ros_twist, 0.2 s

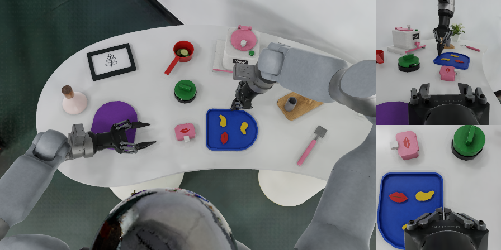R 540 -144 14, -1 29 -96, 100 2 0, 4. L 433 114 39, 32 -90 -31, -93 -36 7, 63. Camera 2 -20 1143, 39 2 -92, 4 -100 0

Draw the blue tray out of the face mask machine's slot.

right_twist: {linear: {x: 0.000, y: 0.000, z: 0.000}, angular: {x: 0.00, y: 0.00, z: 0.00}}
right_gripper: {position: 0.000}
left_twist: {linear: {x: -0.002, y: -0.048, z: -0.016}, angular: {x: 0.02, y: -0.03, z: -0.11}}
left_gripper: {position: 0.064}
